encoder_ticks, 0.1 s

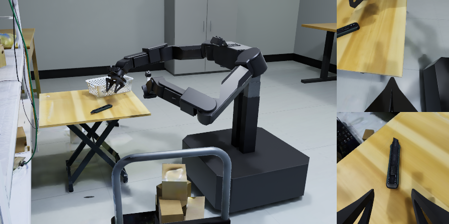R joints -78 48 85 -61 -82 26 39, 623 -292 612, 52 46 -72, 65 -76 -1, 58. L joints 59 -18 -57 83 66 -32 -59, 470 -61 624, 8 -75 -65, -100 -10 -1, 0. Camera 987 1689 1200, -32 -88 -34, -94 34 0
1158,2590,3010,1350,1116,2347,2490,58,2717,1840,1405,2994,2803,1681,1374,0

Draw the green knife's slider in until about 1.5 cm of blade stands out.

1151,2593,3006,1349,1109,2344,2494,58,2717,1840,1405,2994,2803,1681,1374,0
